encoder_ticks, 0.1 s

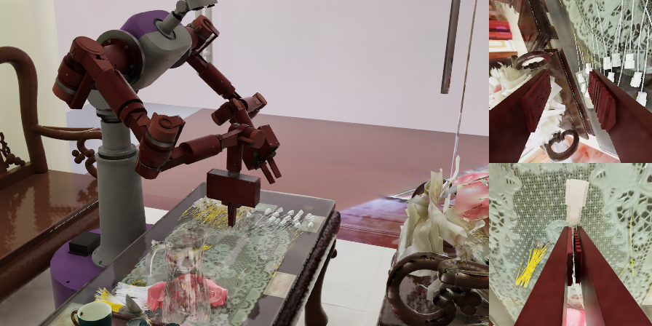R joints 12 65 11 -97 62 90 -18, 371 -174 81, -5 0 -100, 100 -5 -5, 1. L joints 3 72 -6 -113 -4 73 28, 444 33 165, 61 -38 -70, -60 35 -72, 34. Camera 959 -1676 866, -32 88 -34, 94 34 0
2188,2785,2168,948,2757,3071,1840,1,2078,2865,1977,760,1998,2881,2366,34

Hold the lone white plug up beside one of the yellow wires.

2207,2866,2220,1043,2809,3131,1908,0,2180,2836,2005,769,2242,2774,2304,33
